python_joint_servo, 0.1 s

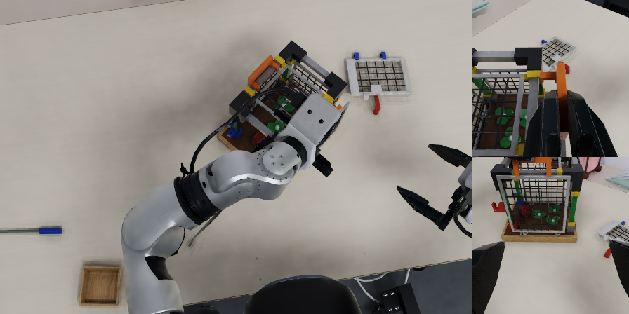R joints 40 -86 -32 -7 78 -4 47, 266 -236 175, 68 68 -29, 70 -71 -1, 83. L joints -89 24 -47 5 -96 50 34, 350 -100 197, 58 -64 -51, -73 -68 2, 7. Camera 81 62 938, 29 -2 -96, -8 -100 0
right.servo_j([0.690, -1.501, -0.561, -0.119, 1.361, -0.075, 0.820])
right.gripper.move(0.083)
left.servo_j([-1.561, 0.417, -0.815, 0.085, -1.675, 0.872, 0.598])
left.gripper.move(0.007)

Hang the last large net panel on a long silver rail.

right.servo_j([0.688, -1.501, -0.561, -0.119, 1.361, -0.075, 0.819])
left.servo_j([-1.569, 0.416, -0.818, 0.088, -1.660, 0.873, 0.605])
left.gripper.move(0.000)
